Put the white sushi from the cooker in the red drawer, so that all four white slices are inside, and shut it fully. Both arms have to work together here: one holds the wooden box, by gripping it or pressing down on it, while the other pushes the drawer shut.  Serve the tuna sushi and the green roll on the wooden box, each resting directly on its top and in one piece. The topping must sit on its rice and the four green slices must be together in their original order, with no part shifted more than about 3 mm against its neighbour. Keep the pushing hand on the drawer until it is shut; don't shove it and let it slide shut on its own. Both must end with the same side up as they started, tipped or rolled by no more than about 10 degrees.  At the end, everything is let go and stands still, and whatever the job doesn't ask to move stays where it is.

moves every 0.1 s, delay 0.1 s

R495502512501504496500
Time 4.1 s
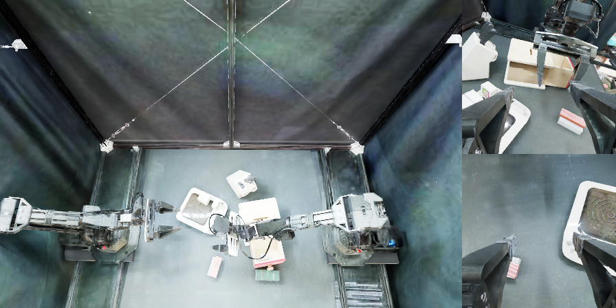C563 R482776304422562500505507600063 L457757316599512508511470405062

R489505524502508492500
R482504540503514487500
R479502555503518484500
R485502560501519480500
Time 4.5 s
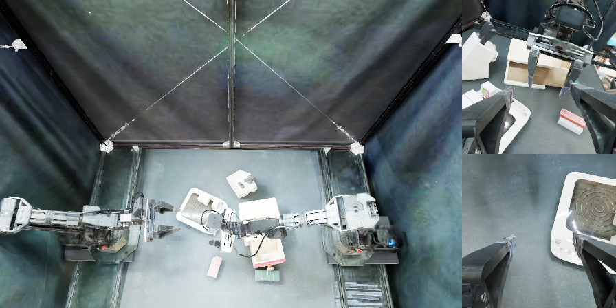C563 R479779312431572509517503599063 L457757316599512508511470405062

R490502558499519478500
R498500550495518476500
R503499544493516476500
R510495536490512476500
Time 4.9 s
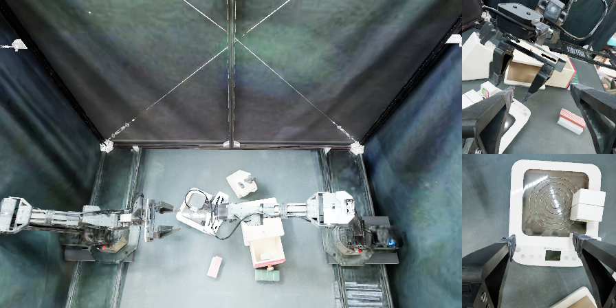C563 R476783329459589520538497593063 L457757316599512508511470405062

R515492530488510476500
R519488522487507477500
R521485517486505479500
R518485512488503485500
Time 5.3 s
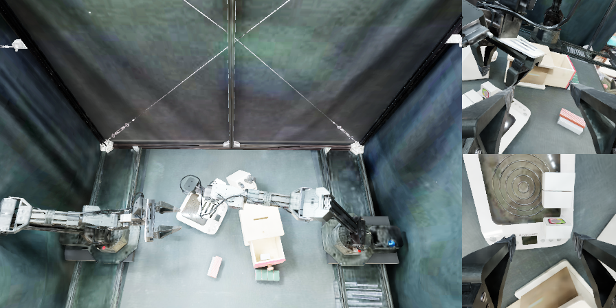C563 R482783338490599509547497588063 L457757316599512508511470405062

R514485508491501490500
R506487505495500496500
R501489503
R499491503
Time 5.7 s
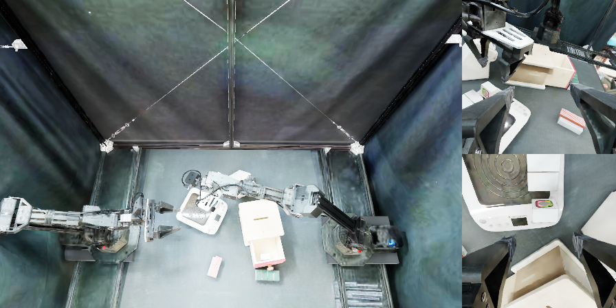C563 R486782340504600499548499588063 L457757316599512508511470405062

R498492504
R498491504
R499491504
R499493504
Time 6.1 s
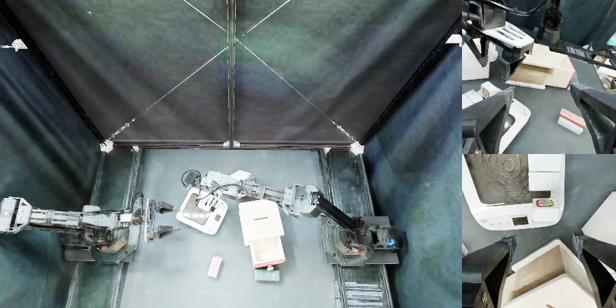C563 R486781340504600498548499588063 L457757316599512508511470405062

R499494503
R499494501
R499495500
R500496500
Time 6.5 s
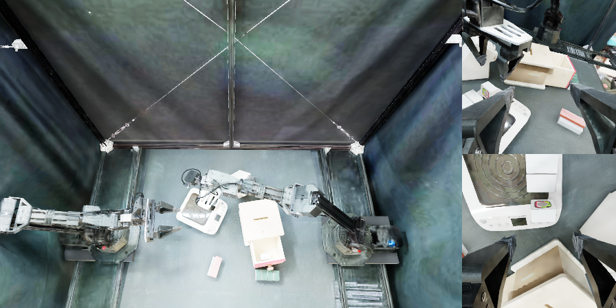C563 R486780341503600499548500588063 L457757316599512508511470405062

R500497500
R500497500
R500497500
hold
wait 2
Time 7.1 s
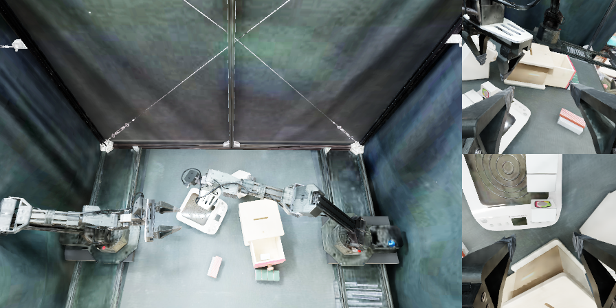C563 R486780341503600499548500588063 L457757316599512508511470405062

hold
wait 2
R499510501
R497520503
R497529503
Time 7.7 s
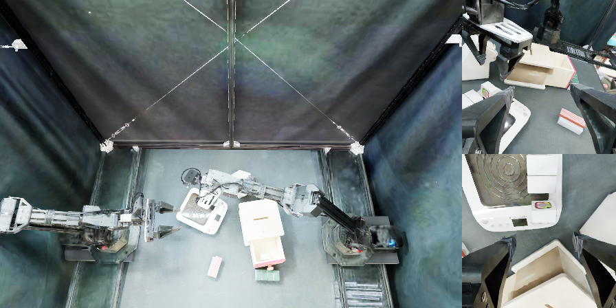C563 R485780342502600499548500588063 L457757316599512508511470405062

R498535503
R499540501500501497500
R501541501499501497500
R502532500499501497500
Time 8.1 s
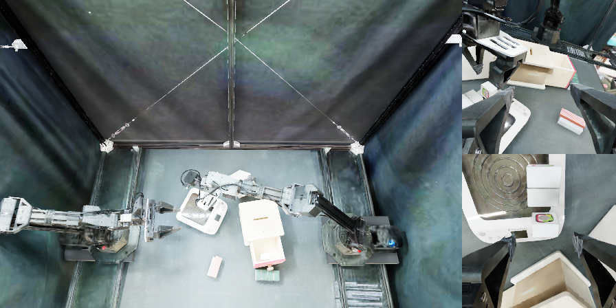C563 R484787342499600499548501588063 L457757316599512508511470405062

R503522500499501497500
R504517499499500496500
R504516499499500496500
R504515499499501496500
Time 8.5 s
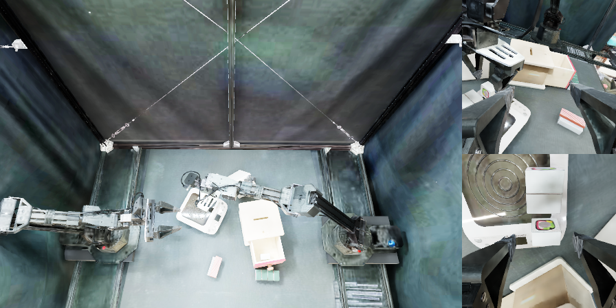C563 R483790343500600499548501588063 L457757316599512508511470405062

R503513499500501497500
R502509499
R501505499
R501505499
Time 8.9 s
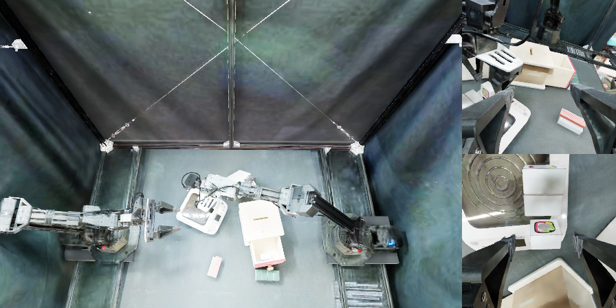C563 R484792343502600499549500587063 L457757316599512508511470405062

R500503499
R500502499
hold
hold
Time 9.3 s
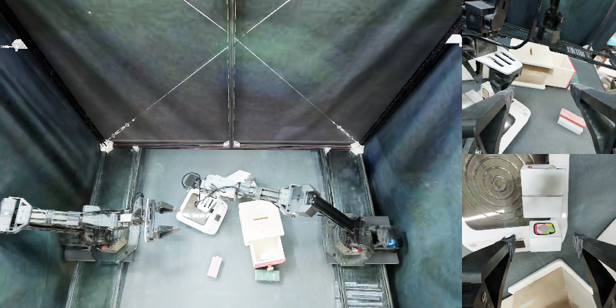C563 R484793343503600499549500587063 L457757316599512508511470405062

hold
hold
R501500500499500500465
R500499500499500500465
R500500499500499500477
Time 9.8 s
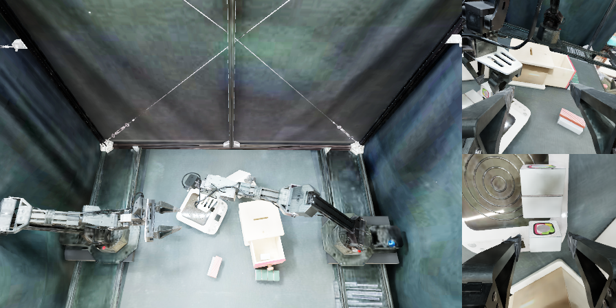C563 R484794343503600499549499587043 L457757316599512508511470405062

R500499499500499500492
R500499500500499500492
R500499500500500500492
R501483499
R501464499
R511445488
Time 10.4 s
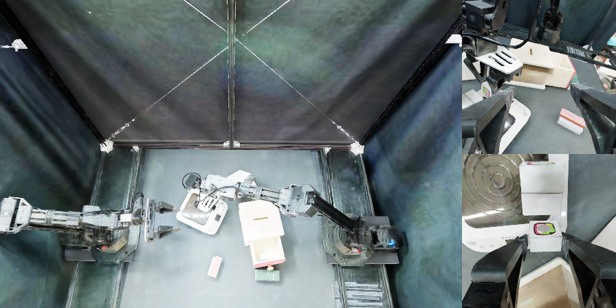C563 R485792342504600499549499587036 L457757316599512508511470405062

R522434477
R537437462501512503490
R546447450501523503490
R552462445501532502490
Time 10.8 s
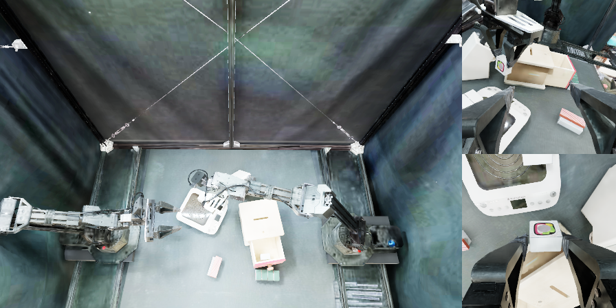C563 R494774335504600499558498582036 L457757316599512508511470405062

R555472444501536502490
R558483444500538501490
R558489444500538501490
R558501445500533501490
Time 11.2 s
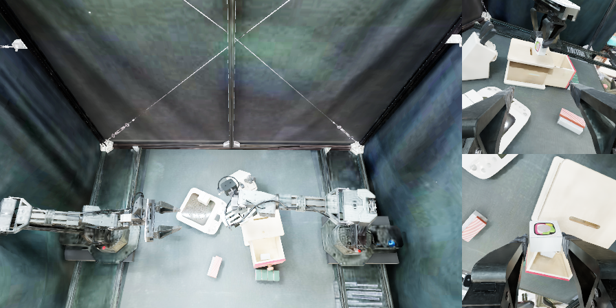C563 R514765317503600498589498546036 L457757316599512508511470405062

R557511446501528501490
R542521460501515500490
R528527475501505500490
R514521490
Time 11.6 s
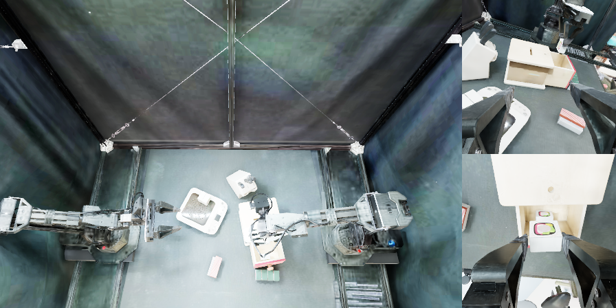C563 R532769300502600499599499517036 L457757316599512508511470405062

R506510497
R502503499
R501502499
R501502499
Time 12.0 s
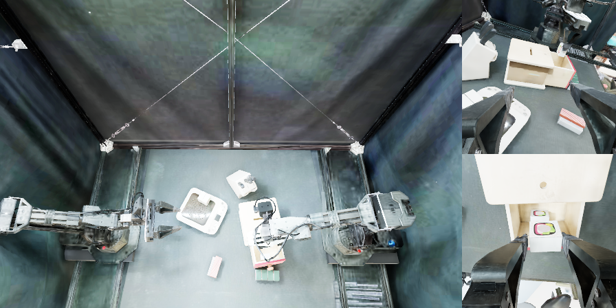C563 R534772299501600499599499516036 L457757316599512508511470405062

R501502499
hold
hold
hold
hold
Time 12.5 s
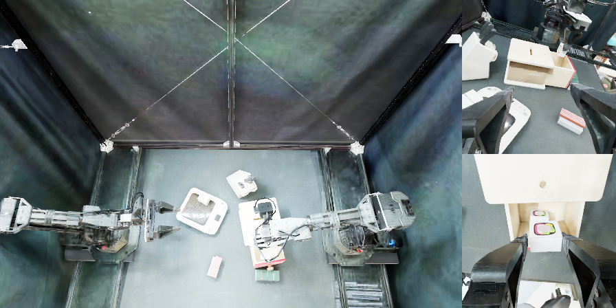C563 R534772299502600499599499516036 L457757316599512508511470405062

hold
R502515500
R502528500
R502539500
R503544500500499499490
R502539500
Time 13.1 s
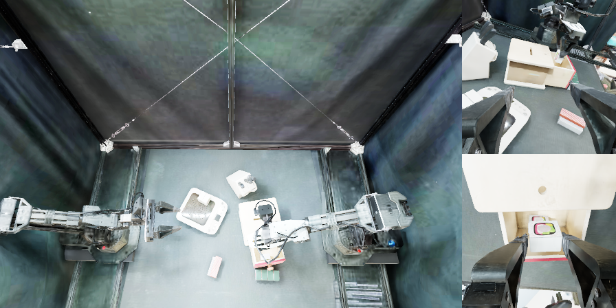C563 R535781299501600499599499516036 L457757316599512508511470405062

R502532500
R501529500
R501528501
R501525499
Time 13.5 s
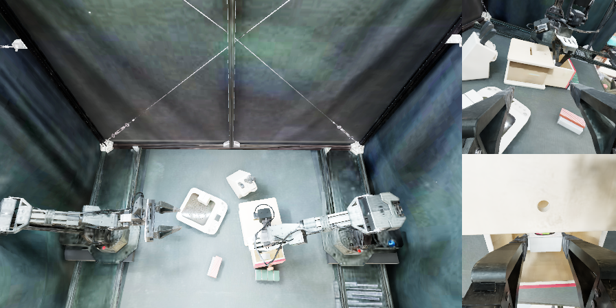C563 R535792299501600499599499517036 L457757316599512508511470405062

R501522497
R502515491
R502508487
R502505490
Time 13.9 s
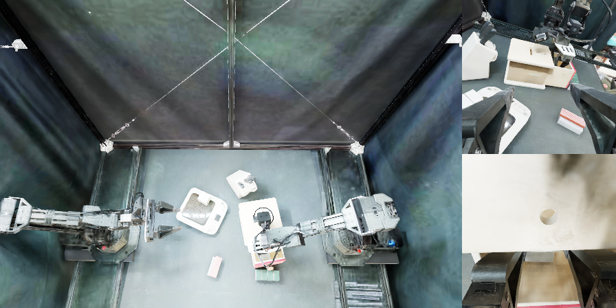C563 R535797297501600499599499517036 L457757316599512508511470405062

R501504496
R501503500
R501503500
R501503500
R501503500
hold
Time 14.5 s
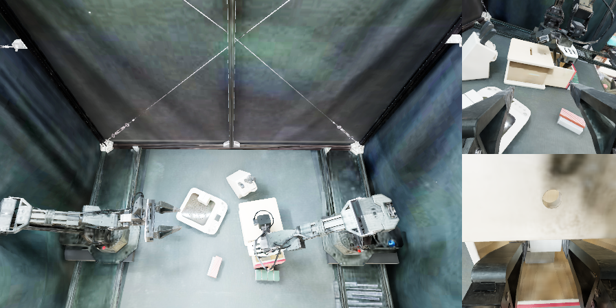C563 R535798295502600500598499517036 L457757316599512508511470405062

hold
hold
hold
R500500500499500500514
R500501500500500500508
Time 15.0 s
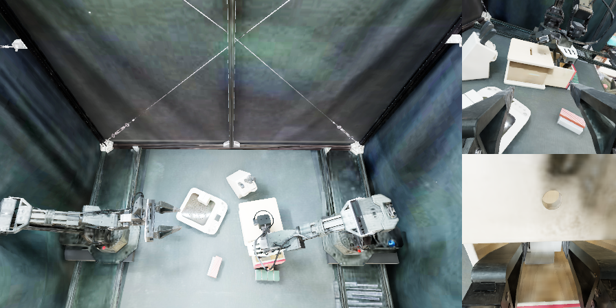C563 R536798295502600500599498517037 L457757316599512508511470405062

R500500501
hold
hold
hold
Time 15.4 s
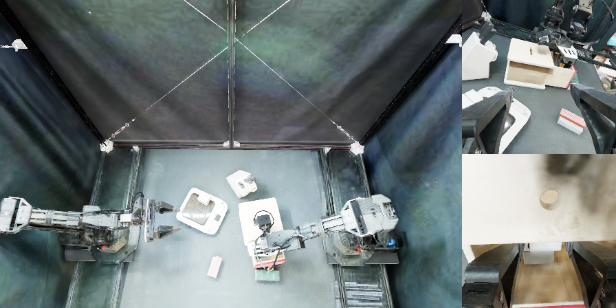C563 R536799295502600499599498517044 L457757316599512508511470405062

R498489500
R497479500
R495462501
R494449502
R488438508501495503517
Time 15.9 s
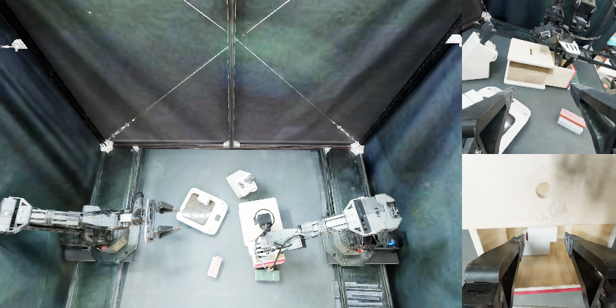C563 R536792295504600500598496517044 L457757316599512508511470405062

R482431514503490504517
R468436527504486506510
R458445537505484507500
R448460546506482507500
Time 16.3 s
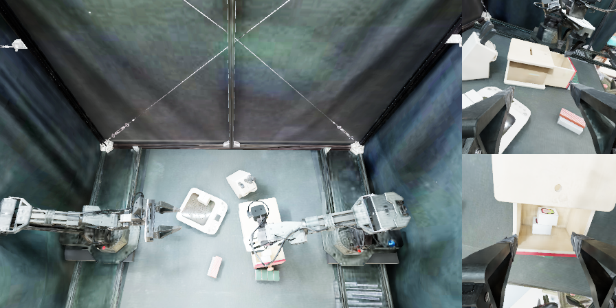C563 R529772300500600503595499532059 L457757316599512508511470405062

R445474551507481506500
R442485553508481507500
R441491554508481507500
R441498554508480507500
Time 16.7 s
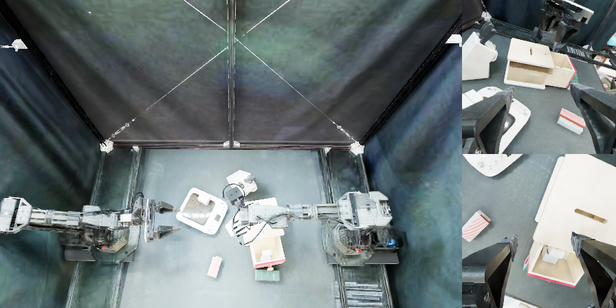C563 R511766315493599509584501555059 L457757316599512508511470405062

R441502554508480508500
R442507554507481508500
R442509552507482508500
R446516550506484508500
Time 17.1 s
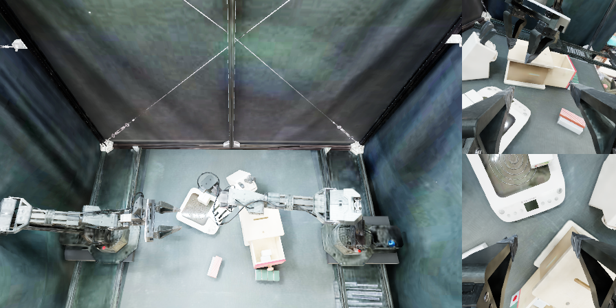C563 R491770332484598514566500575059 L457757316599512508511470405062

R448520547506485508500
R462521535504489507500
R474518524503493506500
R485505513502496505500
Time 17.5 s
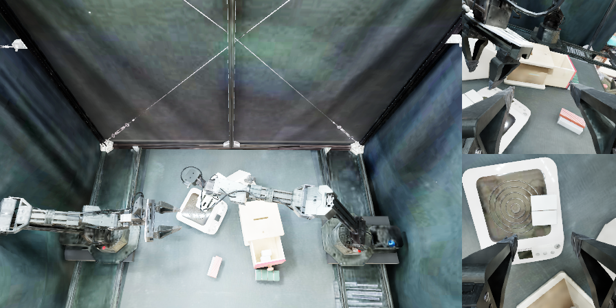C563 R477781345477596515552499585059 L457757316599512508511470405062

R490495506501498504500
R493488505501500504500
R495487505501500504500
R495487505501500504500
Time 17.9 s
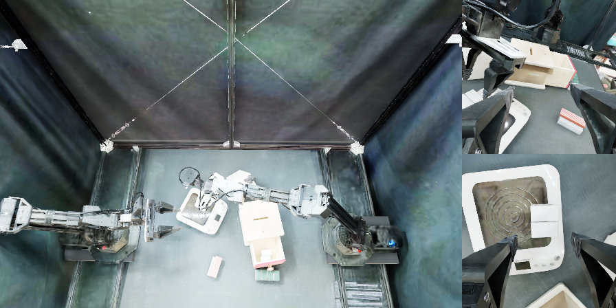C563 R475785346476596515550499587059 L457757316599512508511470405062

R495487505501500504500
R496488504501500503500
R498489504
R498490503
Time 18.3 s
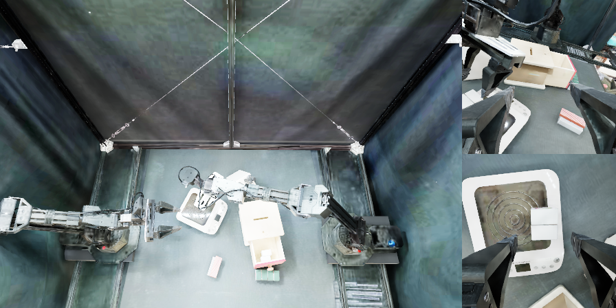C563 R474784347474595516550499587059 L457757316599512508511470405062

R499493501
R499494500
R500496499
hold
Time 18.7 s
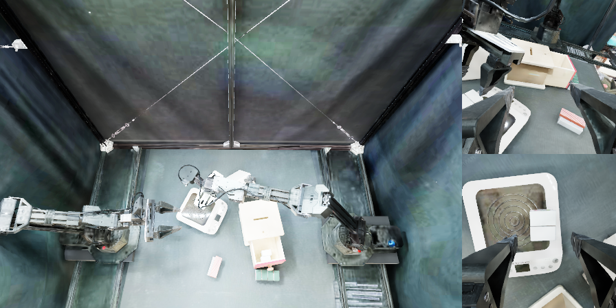C563 R474782347473595516550499587059 L457757316599512508511470405062

hold
hold
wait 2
R501514499
R502526500
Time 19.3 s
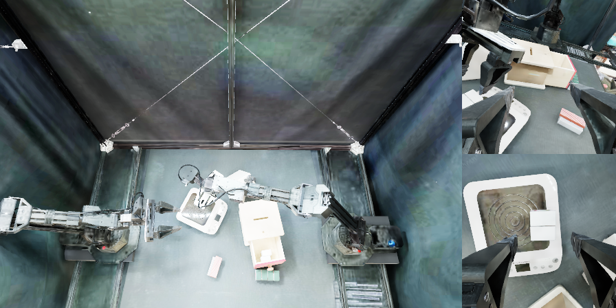C563 R474782348473595516550500587059 L457757316599512508511470405062

R502535500
R502540500
R502532500
R503525500499501497500
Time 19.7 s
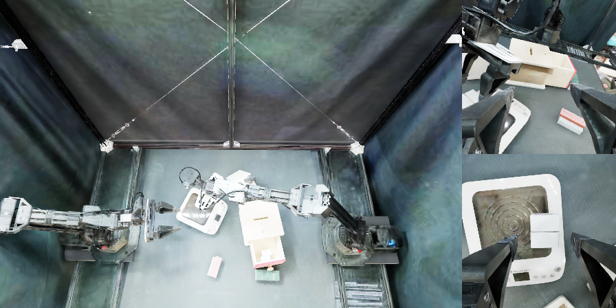C563 R473788348470594517549500587059 L457757316599512508511470405062

R504519499498501497500
R504518499498501497500
R504518499499501497500
R504517500499501497500
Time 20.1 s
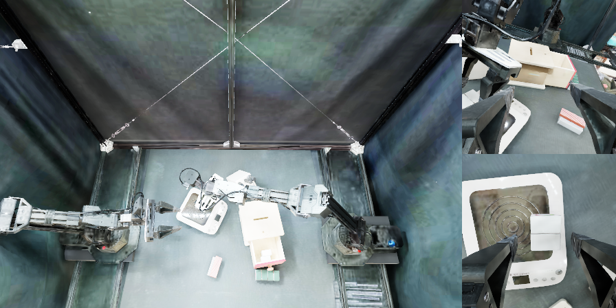C563 R473790348470594516549500587059 L457757316599512508511470405062

R504512500
R503508500
R501504500
R501502501
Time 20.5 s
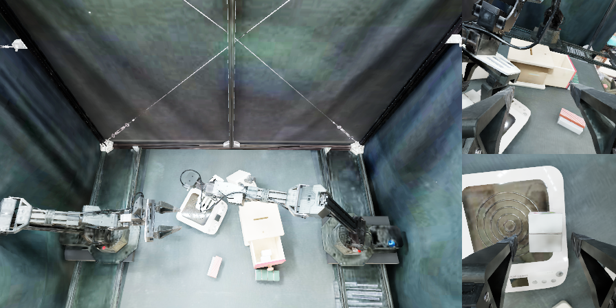C563 R474793347472595516549500587059 L457757316599512508511470405062

hold
hold
hold
hold
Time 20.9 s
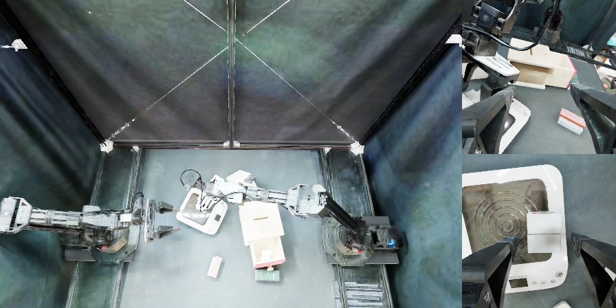C563 R474793348473595516550500587059 L457757316599512508511470405062

hold
R500500499500500500468
R500500500500500500468
R499499499500500500480
R499499499500500500491
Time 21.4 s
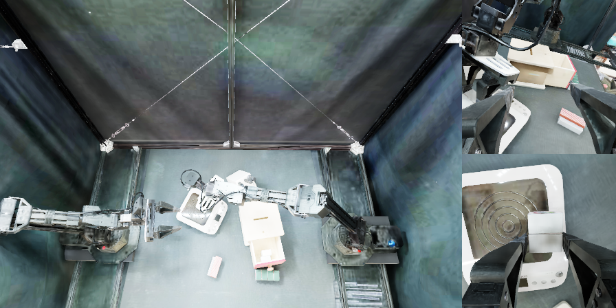C563 R474794348473595516550500587037 L457757316599512508511470405062

R500500499500500500492
R500500499500500500492
R500482499
R500464499
R509443490
R517426482501499503490
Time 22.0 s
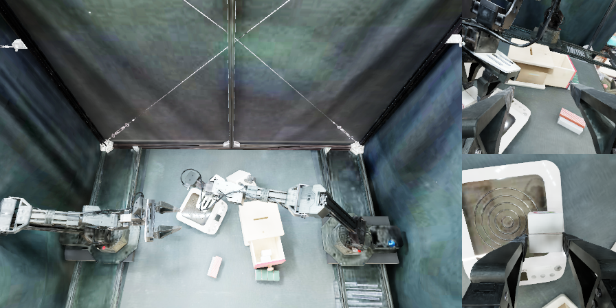C563 R476790347476596515551499586037 L457757316599512508511470405062

R531429467501506504490
R544445453501513502490
R552464444501520501490
R556474443502524501490
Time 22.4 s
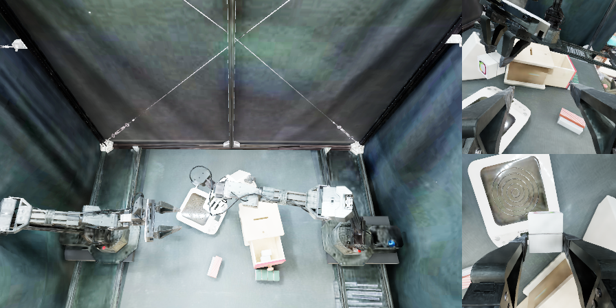C563 R487770338476595519562500578037 L457757316599512508511470405062

R559485445502528500490
R560491446502530500490
R561498447502530499490
R561502448502529499490
